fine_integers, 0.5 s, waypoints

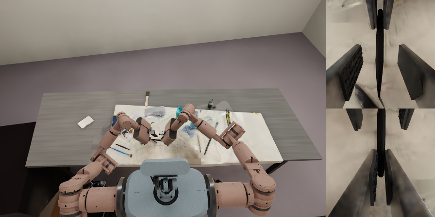R 433 8 75, 5 37 -93, 99 -15 0, 7. L 440 60 75, -6 -56 -83, -99 13 -1, 41. Camera -172 2 1315, 57 0 -82, -3 -100 -2
43324,776,7507,-21685,-18660,-4159,676,44004,6014,7474,17476,-19922,5473,4072

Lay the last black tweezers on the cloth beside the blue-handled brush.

43045,1057,7631,-21632,-18612,-4211,0,43951,6037,7374,17404,-19990,5303,0
